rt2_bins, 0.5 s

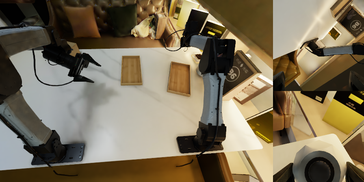R 661 -455 106, 70 -52 -48, -39 -85 34, 61. L 291 155 189, -20 -86 -46, 58 -49 66, 79. Camera -77 -2 559, 57 -6 -82, -7 -100 2

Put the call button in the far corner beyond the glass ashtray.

0 143 98 114 130 128 130 132 128 128 128 128 128 128 50
